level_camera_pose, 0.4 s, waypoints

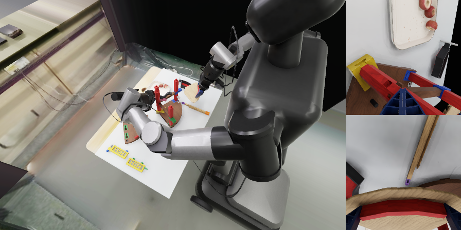R 147 762 631, -28 96 7, -23 1 -97, 91. L -112 771 567, 31 73 61, 30 -69 66, 0. Camera 910, 0 86 51, 100 0 0
R537690408472596507477501403091 L472693392531573561530431566000

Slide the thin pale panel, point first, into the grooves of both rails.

R524692396472596506482500402050 L472693392531573561530432567000
